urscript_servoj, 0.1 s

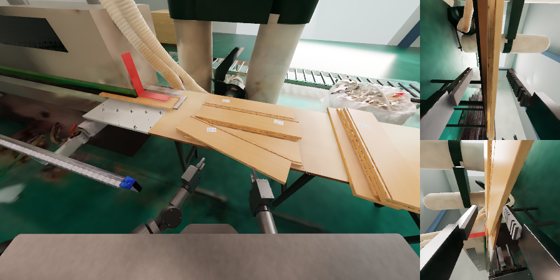R joints 70 -108 46 85 -110 -45 0, 369 -195 81, 98 -3 -17, -17 1 -99, 34. L joints -75 -114 131 -74 -30 -19 -33, 475 35 10, 88 -48 0, 1 0 100, 46. Torso joints 43. Base. Camera 84 2 630, 67 -1 -74, 0 -100 1
servoj([1.2134, -1.8909, 0.8037, 1.4901, -1.9230, -0.7823, 0.0013]) # right
rq_move(144) # right
servoj([-1.3007, -1.9934, 2.2921, -1.2927, -0.5186, -0.3353, -0.5816]) # left
rq_move(105) # left
set_torso([0.043])
set_base([0.000, 0.000, 0.0000])

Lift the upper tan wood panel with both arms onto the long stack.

rq_move(147) # right
rq_move(108) # left
set_base([0.008, 0.006, 0.0106])
